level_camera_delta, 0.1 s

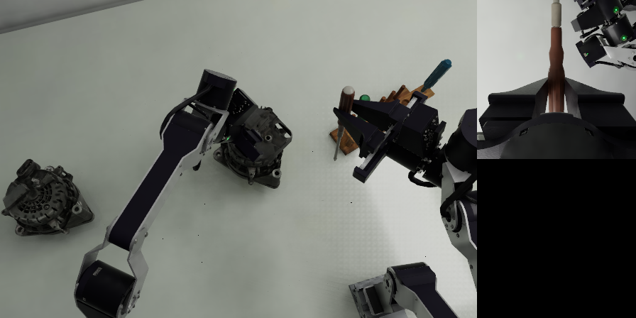R 161 576 290, -76 17 63, -64 -1 -77, 17. L 19 789 357, 44 81 39, -65 0 76, 51. Camera 967, 0 94 34, 100 0 0

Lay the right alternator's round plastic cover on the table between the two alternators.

R500500500500500500483 L500493501500500500459
